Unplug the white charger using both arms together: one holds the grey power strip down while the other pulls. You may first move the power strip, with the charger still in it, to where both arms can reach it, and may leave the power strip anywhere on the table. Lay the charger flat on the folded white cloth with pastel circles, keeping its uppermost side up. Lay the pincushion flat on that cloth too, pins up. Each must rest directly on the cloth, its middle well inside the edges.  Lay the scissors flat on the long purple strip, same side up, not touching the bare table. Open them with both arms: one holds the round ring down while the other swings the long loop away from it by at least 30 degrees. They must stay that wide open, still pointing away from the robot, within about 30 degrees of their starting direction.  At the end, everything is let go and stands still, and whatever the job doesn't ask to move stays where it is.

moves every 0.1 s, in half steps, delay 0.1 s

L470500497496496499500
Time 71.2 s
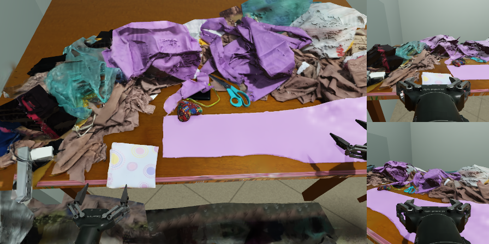C555 R620649350457523587590498545102e665661200 L451654308504527596600498497102e475659153

L441500491492492501500
L399498485487488502492e436456496
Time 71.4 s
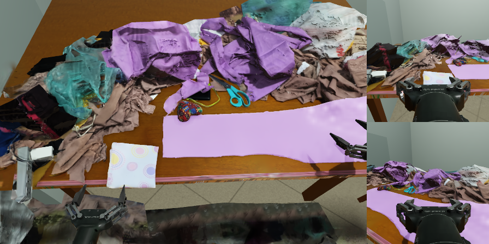C555 R620649350457523587590498545102e665661200 L446654307501530595600497500102e472658153

L377500483484486499492e420438493
L360508478480482500488
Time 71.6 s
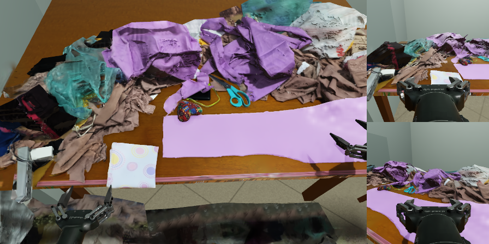C555 R620649350457523587590498545102e665661200 L435654306498535593600497504096e465653153

L358506478480482500492
L358504478480482500490e416394493
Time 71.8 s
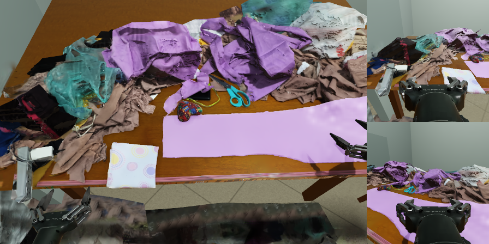C555 R620649350457523587590498545102e665661200 L421654304492542591599497510089e457645153

L356506475480482500493e421386498
L360508476482482501491
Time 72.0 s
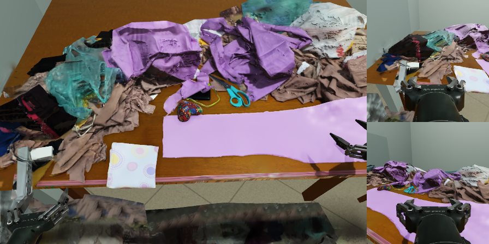C555 R620649350457523587590498545102e665661200 L408654302487548587599498516084e449635153

L364506477482482501494
L393504482486486499494e455420514
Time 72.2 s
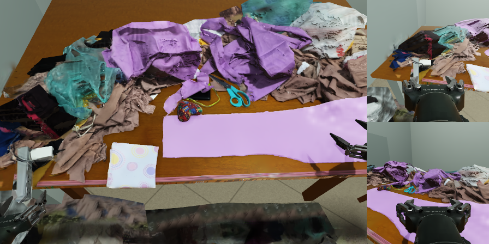C555 R620649350457523587590498545102e665661200 L395655300483553583598499521079e443627155

L419502485490490500500e467436514
L457504490494494501500
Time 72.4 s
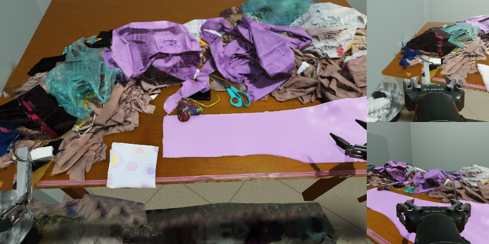C555 R620649350457523587590498545102e665661200 L387655298480557580597499525077e440621156

L484498497
hold
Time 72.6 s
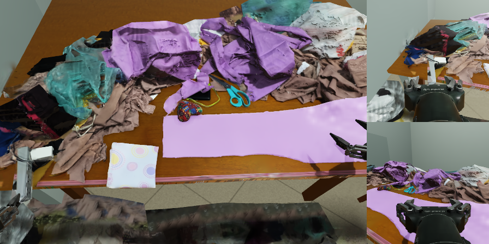C555 R620649350457523587590498545102e665661200 L385655298479557579597500526076e439619156

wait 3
L496520522500500500492
L490542541500500500492
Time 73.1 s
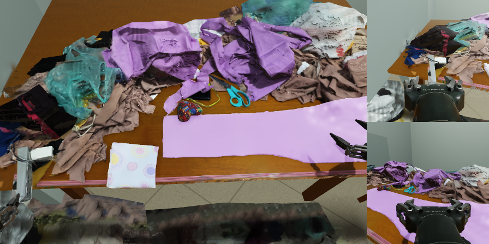C555 R620649350457523587590498545102e665661200 L384656300478557579597500526074e438618158

L488562553498500498486e461462544
L481566558498498498490e456456551
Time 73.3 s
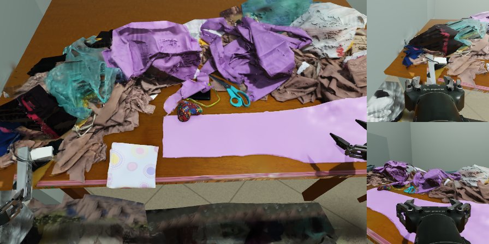C555 R620649350457523587590498545102e665661200 L384661306479556580597500526066e434615162

L483566550498498500487
L482556541498498500491
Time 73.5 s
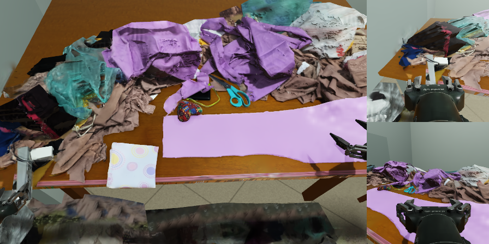C555 R620649350457523587590498545102e665661200 L383667312479557580597500526059e430612167

L483544536498500500489
L483534536500500502493
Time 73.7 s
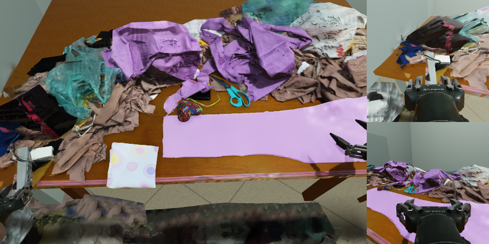C555 R620649350457523587590498545102e665661200 L381672316479557579597500526052e427610172

L487522518500498500460
L493510503498498500460
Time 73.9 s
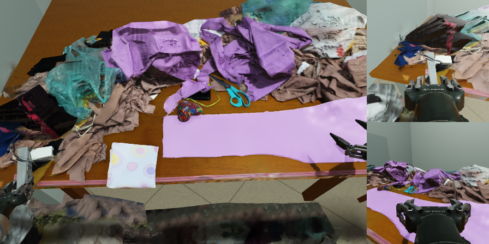C555 R620649350457523587590498545102e665661200 L380674318479557579597500526038e426609174

L494500499500500500462
L498500500500500500470
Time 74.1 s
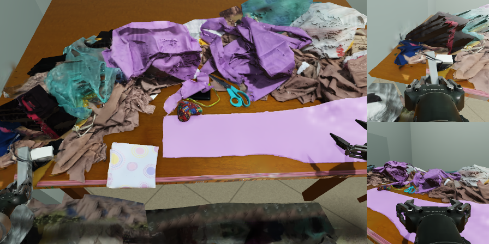C555 R620649350457523587590498545102e665661200 L380674318479557579597500526031e426609175

L498500500500500500470
L498500500500500500470
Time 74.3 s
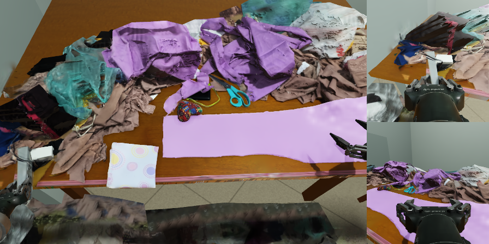C555 R620649350457523587590498545102e665661200 L380674318479557579597500526031e426609175

L499476496
L499454494
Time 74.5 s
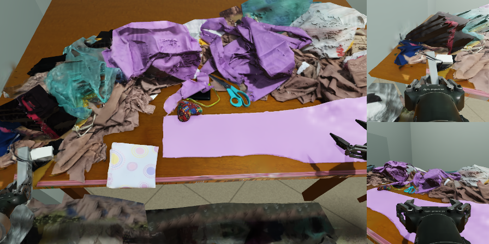C555 R620649350457523587590498545102e665661200 L380674317479559578597500526031e426609174

L501424494
L506406499
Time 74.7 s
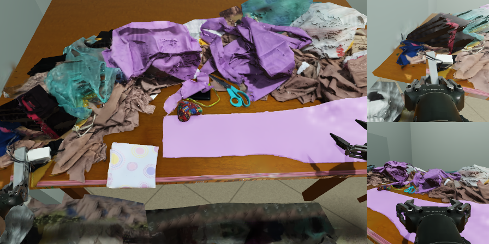C555 R620649350457523587590498545102e665661200 L380669316479559578596500527031e427610173

L506416501e506492487
L506434501e502484490
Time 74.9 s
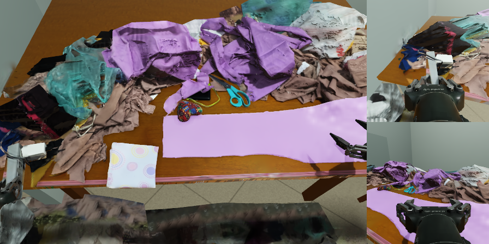C555 R620649350457523587590498545102e665661200 L380660316479558579596500527031e427610171

L504468499
L504484503
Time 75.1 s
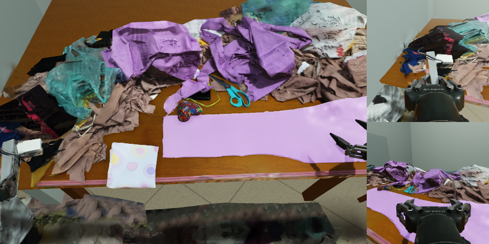C555 R620649350457523587590498545102e665661200 L380656315478558579596500526031e428609171

L502494502
L502494502
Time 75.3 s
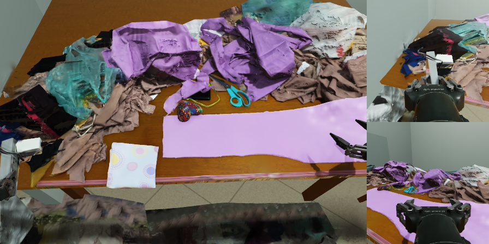C555 R620649350457523587590498545102e665661200 L380657315479558579596500526031e428609171

L502494502
L500496502
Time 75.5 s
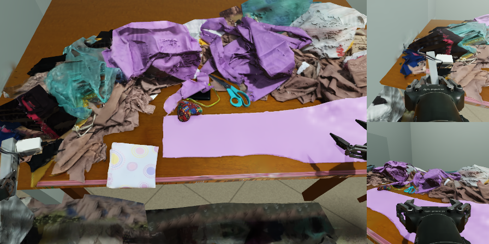C555 R620649350457523587590498545102e665661200 L380656315479558579597500526031e428609171

hold
hold
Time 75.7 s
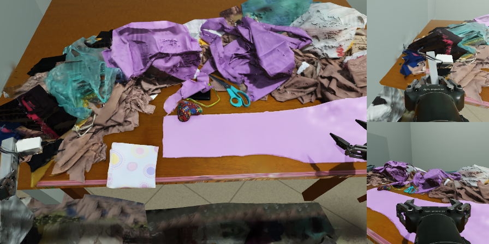C555 R620649350457523587590498545102e665661200 L380656316479558579597500526031e428609171

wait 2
R488502498498498500500 L532498504500504500490
R478502498496494497500 L564498508500510500490
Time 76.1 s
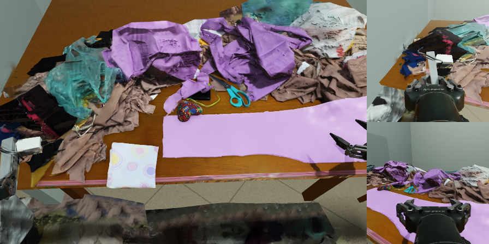C555 R619649349457524587589498545102e666661201 L382656316479557579597500526031e428609170

R462500497497490495500e546464515 L607498514500518500490
R454500496497490495500e558452519 L631496516500522500490
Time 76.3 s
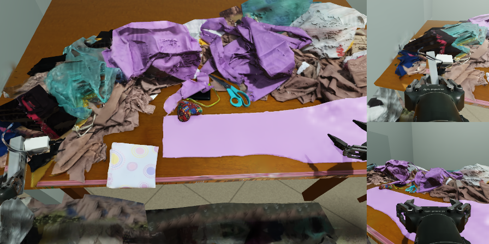C555 R616649350455525586588498547102e669658202 L391655317483557580598500520031e428609169

R443508489493486493493 L645496519500524500490e503482492
R437508490491484494493 L647494519500526500490e498478498
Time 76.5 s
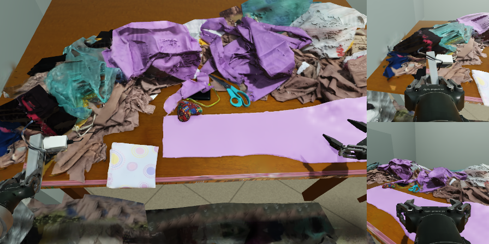C555 R611650349452529583586497551101e674655205 L405655319490557581599499513031e429608168

R432504492491484494491e556456551 L647496519500526502490
R430502491493484493495e565442557 L649496521500526500490
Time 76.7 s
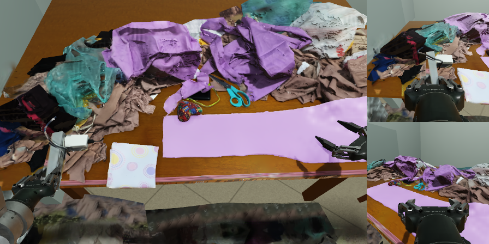C555 R605650348448532580584498555095e679651209 L419654320497557582600500504031e429607168

R429508489494482491493 L650498524500526500490
R429508489491482492495 L646502523498526500490
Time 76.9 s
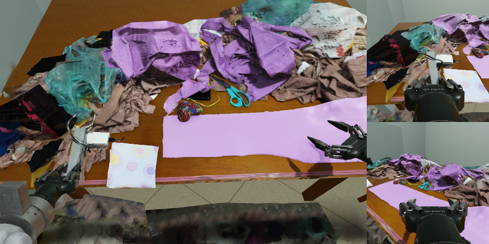C555 R598651347445536575580497560092e684647216 L433654323504557582600500495031e427606171

R430504491491484492493e548442580 L646504525498526500490
R430502491493484493500e553422587 L644506527500526500490
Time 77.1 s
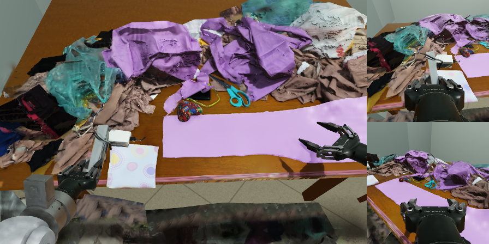C555 R591651347442539571577498564088e688642223 L447654326511557581599500487031e425605175

R431508489494482491494 L645508531500526500490
R430508491492482490500 L642512532498526500490
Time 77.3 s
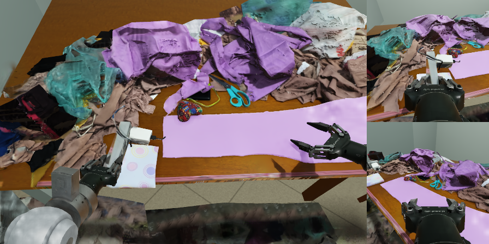C555 R584652345439543566572497569084e693635232 L461654329518557580598500478031e423604182

R434506494491482492493e533380610 L640514534500526500490
R436506494494484491495e527330619 L636516535500526502490
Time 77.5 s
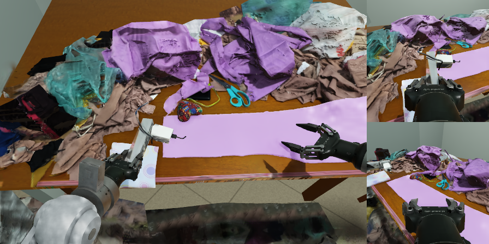C555 R576652344435545561568499573081e696621243 L476654333526557578595500469031e420602192

R440512495494484489493 L636518535498528502490
R443522491491482484500e462622562 L633516539498528500490
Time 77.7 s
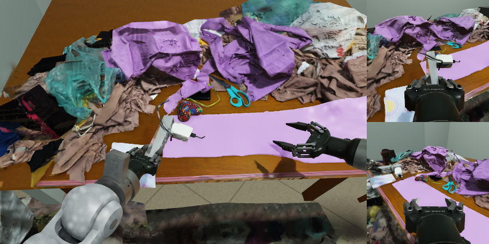C555 R570651344432547557564500577077e696598256 L491656337534557575591500459031e418600203

R447526492491484484494e464772528 L617528538500522500490
R442512495489486492500e476804522 L610538535500518502490
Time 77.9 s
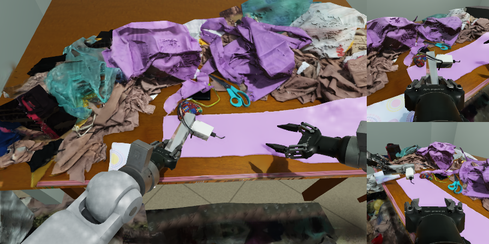C555 R565654342432552552559498580074e694590264 L503657341540556572587500452031e418599216

R447506502491488492500e473768525 L585564522498510502490
R447504502491490494500e469736533 L562578518
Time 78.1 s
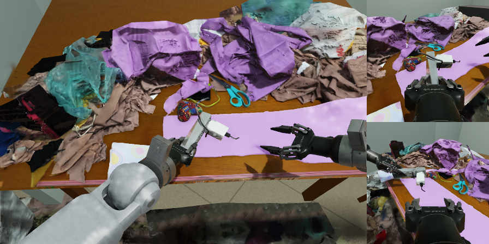C555 R561654342431554549557498582072e693595268 L514662344543556570585500447031e419599226

R451504501492490497500e468708531 L528580505e514494557
R457502500492492497500e471680527 L514562501e511488539
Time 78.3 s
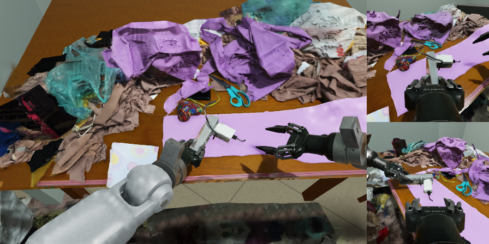C555 R557655342431556545554498584072e692602272 L518671345544557570585499447031e420599233

R473500503494496499500e475652512 L497530504
R489498504e485620493 L498512502
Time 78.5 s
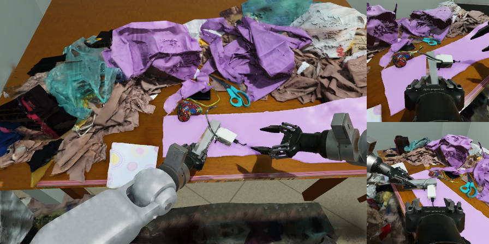C555 R554655342430558543552500585072e690607274 L518674345543557570585500448031e421598235

Re491602484 L498504500
Re491600484 L498504500
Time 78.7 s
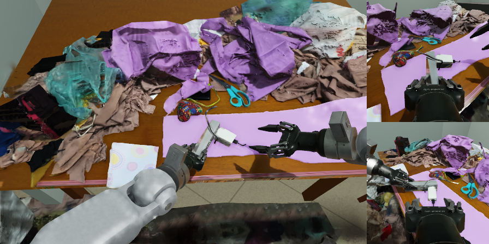C555 R554655342430558543552500585072e690608275 L518674345543557570585500448031e421598235

Re491600484 L498504500
Re491600484 L498504500
Re491600484
Re491600484
R485520514
R469542525
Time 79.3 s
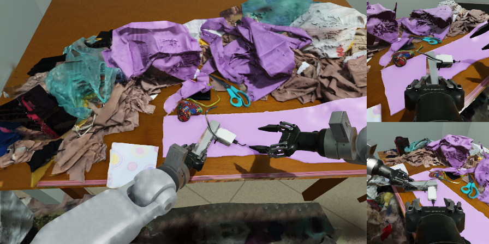C555 R553656343430558543552500585072e689609277 L518674345543557570585500448031e421598235

R455558534500500500495
R452564538500500500495
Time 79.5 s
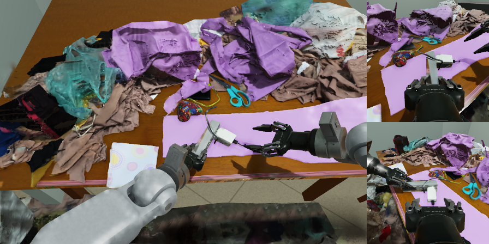C555 R549661346430557543552500585071e685610282 L518674345543557570585500448031e421598235

R455558534500500500490e456494563
R460550529498500500492e459486557
